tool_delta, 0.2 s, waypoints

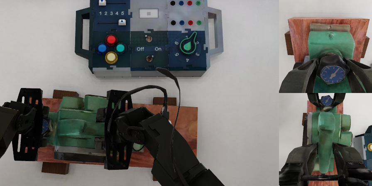R -85 710 45, -50 87 5, 4 -3 100, 31. L -225 764 54, 0 100 1, 7 -1 100, 38. Camera 907, 0 98 17, 100 0 0

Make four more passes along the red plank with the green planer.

R475510471495503503469 L457504489497498501462
